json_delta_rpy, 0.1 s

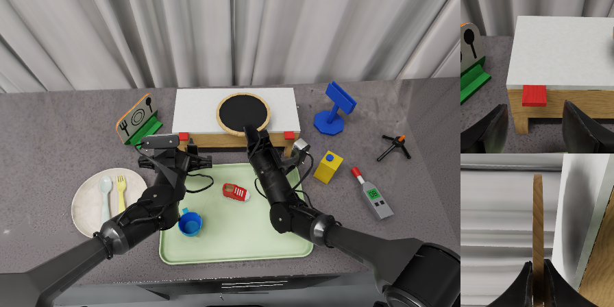R 411 -54 167, 95 30 0, 1 -2 -100, 7. L 382 114 148, 89 -1 -47, -1 -100 0, 43. Camera 4 -2 722, 53 0 -85, -2 -100 -1

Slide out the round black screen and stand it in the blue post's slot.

{"right": {"position": {"x": 1.9, "y": -12.3, "z": 7.7}, "rotation": {"roll": -3.7, "pitch": 0.2, "yaw": -0.5}, "grip": 0.00}, "left": {"grip": 0.44}}
